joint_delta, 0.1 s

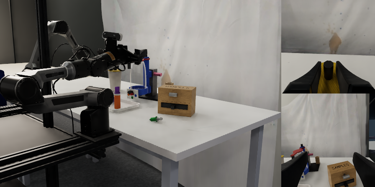R joints 3 6 -4 5 -9 1, 187 -266 287, 97 16 20, 18 -98 -11, 89. L joints 0 115 -56 -1 -45 -1, 536 331 152, 98 8 -18, 8 -100 -2, 30. Camera -523 -1103 349, 65 73 -20, 75 -66 0

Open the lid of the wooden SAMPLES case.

R474603420481581472489 L500484527500488500501
